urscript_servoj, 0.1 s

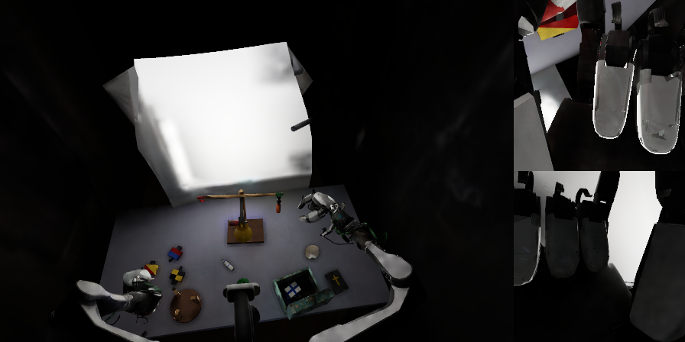R joints -42 -46 80 -7 27 6, 529 -250 189, 13 98 -17, -99 13 3, 38, tips 43 99 67, 46 35 74, 27 72 3, 40 72 -13, 54 69 -27. L joints 68 -45 46 85 57 -62, 312 427 35, 0 0 -100, 75 66 0, 24, tips 30 -88 66, 28 -37 69, 28 -67 7, 43 -64 -4, 59 -60 -15. Camera -71 -33 1175, 65 -4 -76, -9 -100 -3
servoj([-0.7259, -0.8086, 1.3900, -0.1146, 0.4644, 0.1062]) # right
rq_move(151) # right
set_thumb([0.043, 0.099, 0.067]) # right
set_index([0.046, 0.035, 0.074]) # right
set_middle([0.027, 0.072, 0.003]) # right
set_ring([0.040, 0.072, -0.013]) # right
set_little([0.054, 0.069, -0.027]) # right
servoj([1.1795, -0.7905, 0.8003, 1.4755, 1.0002, -1.0739]) # left
rq_move(190) # left
set_thumb([0.030, -0.088, 0.066]) # left
set_index([0.028, -0.037, 0.069]) # left
set_middle([0.028, -0.067, 0.007]) # left
set_ring([0.043, -0.064, -0.004]) # left
set_little([0.059, -0.060, -0.015]) # left

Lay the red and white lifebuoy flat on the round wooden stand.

rq_move(137) # right
servoj([1.1530, -0.7671, 0.7725, 1.4817, 1.0120, -1.0217]) # left
rq_move(255) # left
